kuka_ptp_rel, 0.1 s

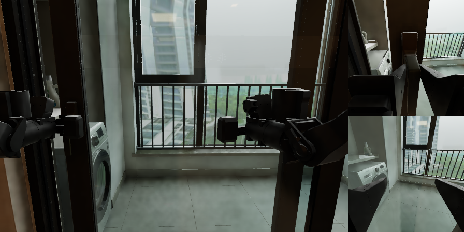R joints 20 85 36 48 5 0, 423 -186 232, 96 26 -3, 26 -96 0, 86. L joints 5 95 44 47 11 0, 482 335 219, 99 -10 -6, -10 -99 0, 21. Camera -139 6 365, 98 -2 -20, -2 -100 0

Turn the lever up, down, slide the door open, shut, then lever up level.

L: PTP_REL {A1 0.90, A2 0.25, A3 0.00, A4 0.39, A5 0.58, A6 -0.04}
L: GRIP(16.1)
